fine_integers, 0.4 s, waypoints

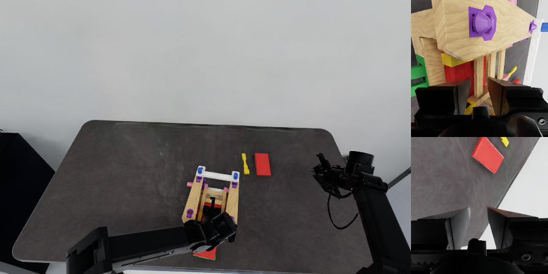R 389 -354 199, 64 22 -74, 59 48 65, 24. L 261 17 101, 72 -11 -68, 67 -9 73, 23. Camera -55 41 886, 66 1 -75, 4 -100 2
38868,-35424,19881,11916,22451,7172,2383,26096,1709,10135,18334,15899,6848,2328

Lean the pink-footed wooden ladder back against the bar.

38886,-35418,19882,11926,22462,7170,2470,27774,1608,11990,18876,16104,6552,2246
